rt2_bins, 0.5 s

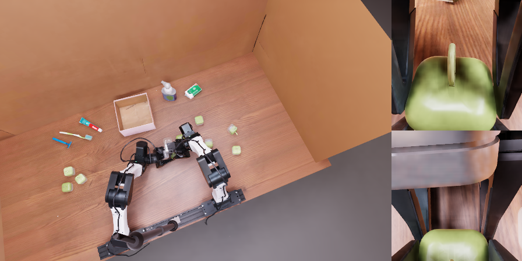R 327 -116 45, 7 62 -78, 99 -13 -2, 46. L 329 -99 12, -12 -91 -40, -99 12 1, 43. Camera 3 -113 1429, 28 -11 -95, -37 -93 0

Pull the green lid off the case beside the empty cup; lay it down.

0 139 133 157 151 109 131 137 128 128 128 125 126 126 166
